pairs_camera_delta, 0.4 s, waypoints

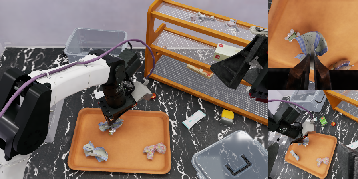R 202 -41 528, -42 -53 74, 82 12 56, 92. L -73 103 804, 11 61 79, 50 65 -57, 5. Camera 734, 0 -65 -76

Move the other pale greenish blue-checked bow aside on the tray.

R: position x=+0 y=+0 z=+0 rotation rx=+0.1 ry=-0.1 rz=-0.1 | L: position x=+67 y=-9 z=-9 rotation rx=+0.9 ry=-1.2 rz=-2.8 grip=-5
